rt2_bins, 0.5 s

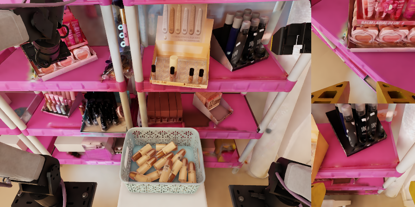R 276 -339 501, 83 0 -56, 0 -100 -1, 94. L 332 356 427, 55 51 -66, 67 -74 -2, 29. Camera -168 -4 740, 70 4 -71, 3 -100 -3

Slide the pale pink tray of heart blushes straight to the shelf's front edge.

0 128 128 128 128 128 128 0 136 165 96 128 129 128 180
